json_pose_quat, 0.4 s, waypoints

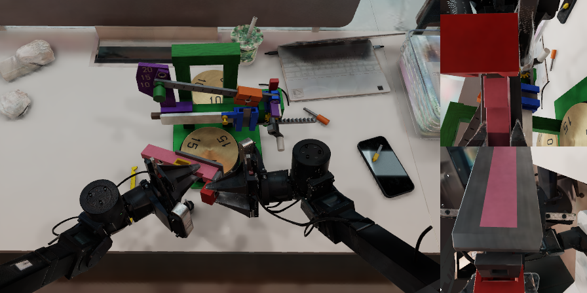R 263 30 229, -16 98 -10, -27 -14 -95, 30. L 309 71 210, 64 -77 -8, -27 -13 -95, 15. Camera 17 -5 862, 48 4 -88, 11 -99 1
{"right": {"position": [0.263, 0.030, 0.229], "rotation": [0.655, -0.739, 0.046, 0.152], "gripper": 0.030}, "left": {"position": [0.309, 0.071, 0.210], "rotation": [0.132, -0.348, 0.645, -0.667], "gripper": 0.015}}

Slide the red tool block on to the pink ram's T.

{"right": {"position": [0.264, 0.028, 0.227], "rotation": [0.648, -0.744, 0.041, 0.158], "gripper": 0.016}, "left": {"rotation": [0.126, -0.348, 0.648, -0.666], "gripper": 0.001}}
